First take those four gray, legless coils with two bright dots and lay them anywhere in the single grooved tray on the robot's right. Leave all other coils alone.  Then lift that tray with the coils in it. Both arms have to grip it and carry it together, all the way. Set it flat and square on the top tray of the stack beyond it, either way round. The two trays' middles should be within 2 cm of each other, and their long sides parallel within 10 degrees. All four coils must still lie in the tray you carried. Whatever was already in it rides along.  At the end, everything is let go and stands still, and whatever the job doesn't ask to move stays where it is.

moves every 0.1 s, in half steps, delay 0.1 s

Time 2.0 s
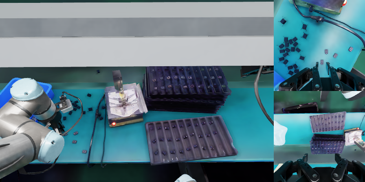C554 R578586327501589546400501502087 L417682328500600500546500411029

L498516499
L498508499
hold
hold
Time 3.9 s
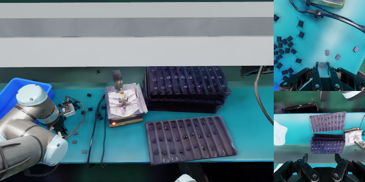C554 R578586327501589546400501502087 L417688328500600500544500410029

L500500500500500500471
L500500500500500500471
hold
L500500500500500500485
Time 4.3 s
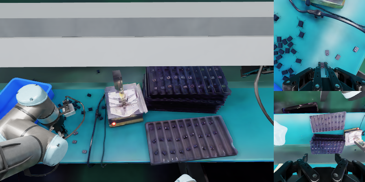C554 R578586327501589546400501502087 L417688328500600500544500410012

L500500500498500499488
L500500500498500499488
L500484500500500500488
L500468500
L510426498
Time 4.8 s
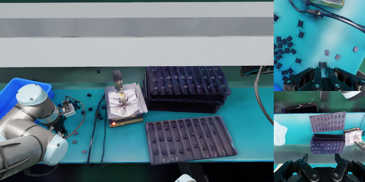C554 R578586327501589546400501502087 L417688328500600500544500410012

L521388497
L568368486500504500490
L613358477500506500490
L661386465500510500490
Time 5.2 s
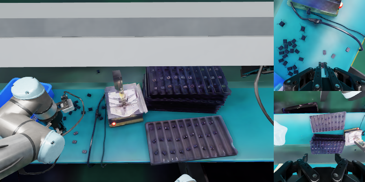C554 R578586327501589546400501502087 L421675327500600500544500410012

L696416455500514500490
L720446451501518498490
L732468448501520498490
L741482450501522498490
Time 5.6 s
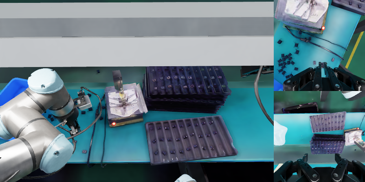C554 R578586327501589546400501502087 L441666323500600500539500408012

L744490453500524500490
L748496458500524500490
L751498464500526500490
L751502469500524500490
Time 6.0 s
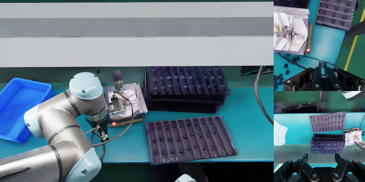C554 R578586327501589546400501502087 L474665317500600500529500404012

L752502475500524500490
L752516478501522498490
L748528480500522500490
L714562483500520500490
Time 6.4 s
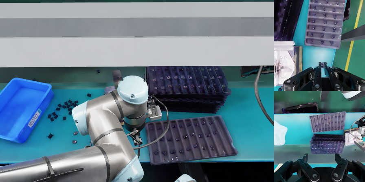C554 R578586327501589546400501502087 L504666315500600500519500402012

L683590486501516498490
L628598489501512498490
L583598494501508498490
L548580496
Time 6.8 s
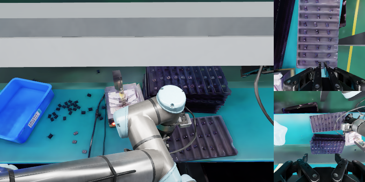C554 R578586327501589546400501502087 L522674313500600500513500401012

L525564498
L514542499
L506526499
L501516498
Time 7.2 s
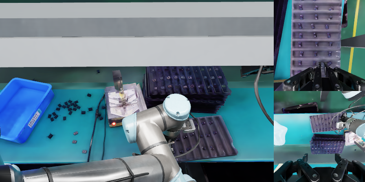C554 R578586327501589546400501502087 L527683313500600500512500401012

L501508498
hold
hold
hold
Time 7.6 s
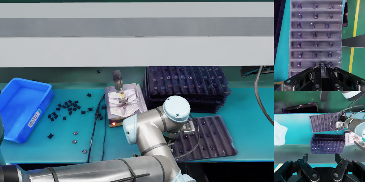C554 R578586327501589546400501502087 L527684313500600500512500401012

hold
hold
L500498500500500500517
L499496502500500500517
L499480502500500500517
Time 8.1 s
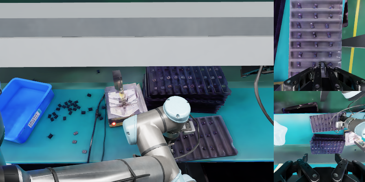C554 R578586327501589546400501502087 L527684313500600500512500401012

L499464502500500500517
L482426503500500500509
L463392503500498500500
L408386507500494500500
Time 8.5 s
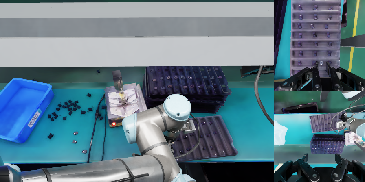C554 R578586327501589546400501502087 L526679312500600500512500401029

L359390510500490500500
L312420513500484500500
L280448515500480500500
L263472517500474500500
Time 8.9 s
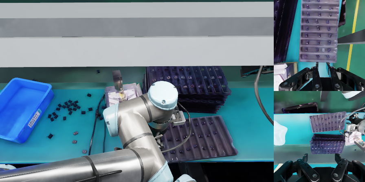C554 R578586327501589546400501502087 L509666314500600500516500401029

L253486519500472500500
L249494523500468500500
L249498531500468500500
L251502540500466500500
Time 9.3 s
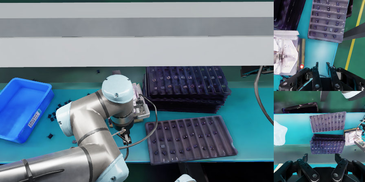C554 R578586327501589546400501502087 L479664317500600500528500404029

L253504547500466500500
L257520555500468500500
L260534561500470500500
L296568555500474500500
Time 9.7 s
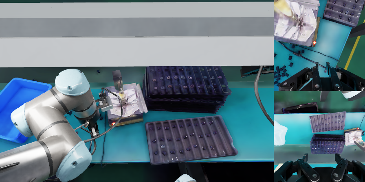C554 R578586327501589546400501502087 L453665322500600500539500408029

L331598547500476500500
L384606531500482500500
L424606520500486500500
L457586511500492500500
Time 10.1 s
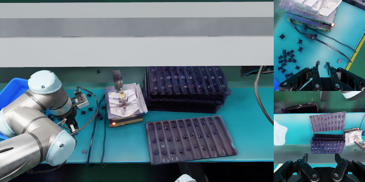C554 R578586327501589546400501502087 L431676329500600500549500413029

L478568505
L487546503
L494528501
L497516500
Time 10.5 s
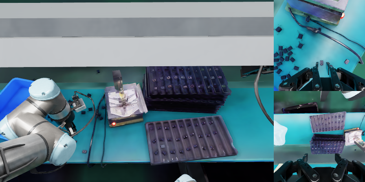C554 R578586327501589546400501502087 L429683329500600500551500414029

L497508500
L497506500
L497504500
hold
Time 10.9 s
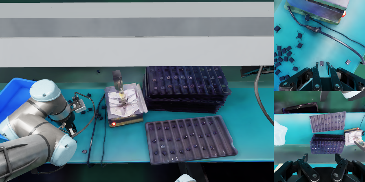C554 R578586327501589546400501502087 L428684329500600500551500414029

hold
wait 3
L503508500
L503518500500502500500
L503522500
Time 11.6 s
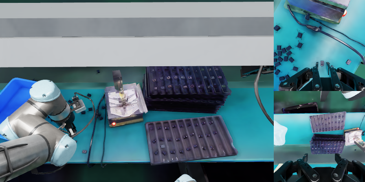C554 R578586327501589546400501502087 L428685329500600500551500414029

L503524500
L503518500
L503514500
L503508500
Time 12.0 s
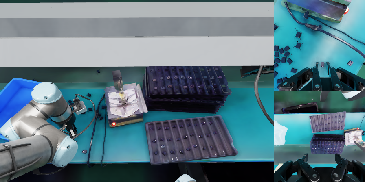C554 R578586327501589546400501502087 L428688329500600500550500414029

L503504500
hold
hold
hold
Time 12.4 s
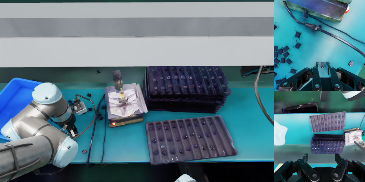C554 R578586327501589546400501502087 L429688329500600500550500413029

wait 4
L498500499500500500471
L498500499500500500471
L498500499500500500471
hold
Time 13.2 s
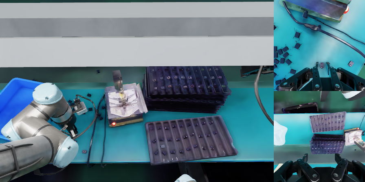C554 R578586327501589546400501502087 L428688329500600500550500413015

L499500502500500500485
L499498502500500500488
L499500502500500500488
L499484502500500500488
L500470500
L508432499
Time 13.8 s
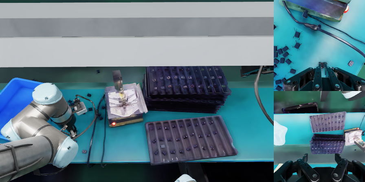C554 R578586327501589546400501502087 L428688329500600500550500413012

L515398497
L557374485500504500490
L594360471500506500490
L641382456500512500490
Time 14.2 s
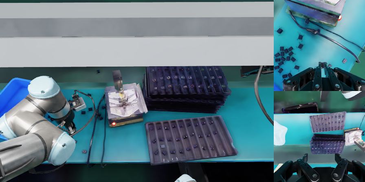C554 R578586327501589546400501502087 L432676328500600500549500413012

L675410445500514500490
L702442444500518500490
L718466447500520500490
L729482459501522498490
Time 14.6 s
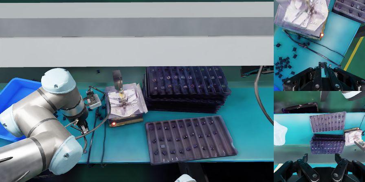C554 R578586327501589546400501502087 L450666323500600500545500411012

L734492471500524500490
L737498486500526500490
L740500502500528500490
L740502514500528500490
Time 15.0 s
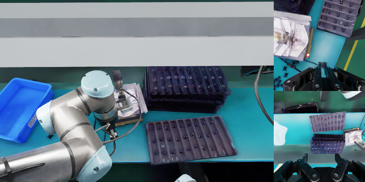C554 R578586327501589546400501502087 L477664320500600500536500407012

L739504522500528500490
L738506526500528500490
L738508529500526500490
L736526529500524500490
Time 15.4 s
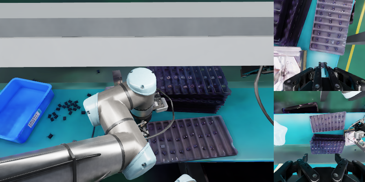C554 R578586327501589546400501502087 L509664323500600500524500403012

L731542528500522500490
L694572523500520500490
L657596518500516500490
L605600511500512500490
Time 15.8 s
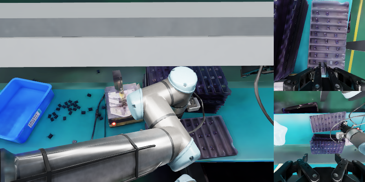C554 R578586327501589546400501502087 L534670326500600500515500401012

L567596506500508500490
L539580503
L521564499
L511542499
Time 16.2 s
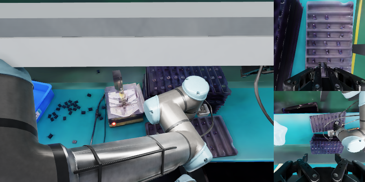C554 R578586327501589546400501502087 L542681327500600500512500401012

L507526498
L504516498
L503510497
L501508498
